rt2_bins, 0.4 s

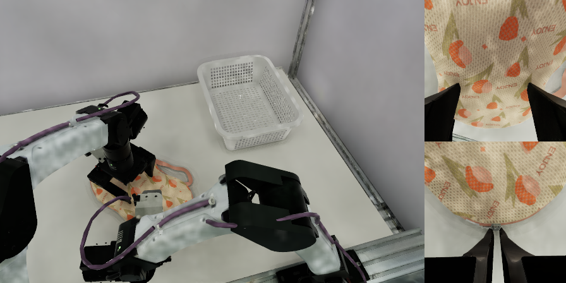R 167 51 23, 68 -13 -73, -18 -98 1, 11. L 318 76 59, 14 9 -99, 71 -70 3, 85. Camera -122 -15 724, 62 -16 -77, -26 -97 0

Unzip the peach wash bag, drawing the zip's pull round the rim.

0 127 109 128 128 128 161 255 128 128 128 128 128 128 0
